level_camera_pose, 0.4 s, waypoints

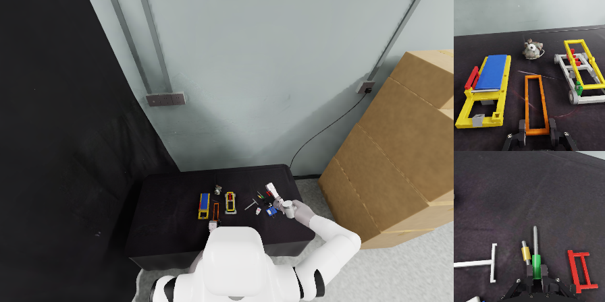R 239 1166 598, -40 67 63, 84 -1 54, 11. L -105 1166 444, 2 34 94, 100 -1 -1, 33. Camera 1181, -2 74 67, 100 3 0
R560791400460567563584499554011 L474791361502534594600499499033

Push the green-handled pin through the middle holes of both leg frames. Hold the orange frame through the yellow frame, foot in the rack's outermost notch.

R560782400460567563584499554000 L474782361502534594600499499020
